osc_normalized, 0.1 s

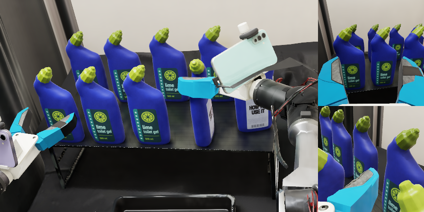R 632 -95 332, 74 67 -12, 67 -74 -3, 100. L 497 230 334, 97 -25 1, -25 -97 -1, 111. Camera -268 -199 883, 80 19 -57, 12 -98 -16

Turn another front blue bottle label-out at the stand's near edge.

[0.005, -0.020, 0.007, -0.011, 0.013, -0.150, -0.44, 0.000, 0.000, 0.000, 0.000, 0.000, 0.000, -0.56]
